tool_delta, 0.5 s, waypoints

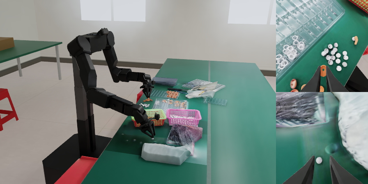R 89 781 1390, 53 82 -21, -35 -1 -94, 28. L 82 759 1968, 10 75 -65, -84 -29 -46, 10. Camera 815, 0 34 94, 100 0 0

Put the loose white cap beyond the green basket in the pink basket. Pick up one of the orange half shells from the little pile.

R486496515501499499502 L502501499500500500496
